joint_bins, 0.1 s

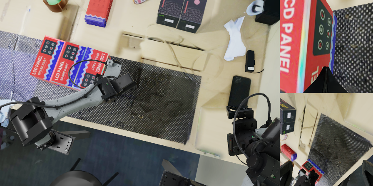R joints -11 79 97 -84 -19 53, 284 -310 306, 45 25 -86, -74 -42 -52, 98. L joints -39 106 69 -49 -34 -40, 325 166 66, 41 39 -82, 12 -92 -38, 0. Camera 171 -45 1035, 14 5 -99, 33 -94 0

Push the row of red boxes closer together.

128 128 128 128 128 128 255 126 128 144 109 127 124 0
